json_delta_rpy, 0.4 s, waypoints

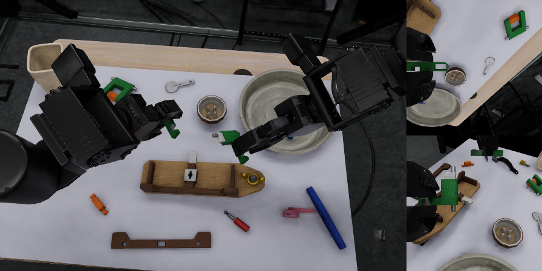R 402 -41 162, -16 62 -77, 39 -68 -62, 12. L 434 114 195, 48 -29 -83, 47 -72 52, 15. Camera 155 21 759, 41 3 -91, 7 -100 0

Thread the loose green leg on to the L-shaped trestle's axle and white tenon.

{"right": {"position": {"x": 16.6, "y": 8.4, "z": 7.2}, "rotation": {"roll": 2.8, "pitch": 2.2, "yaw": -3.8}, "grip": 0.00}, "left": {"position": {"x": -2.8, "y": -13.3, "z": 12.8}, "rotation": {"roll": -1.9, "pitch": -2.3, "yaw": -4.0}, "grip": 0.00}}
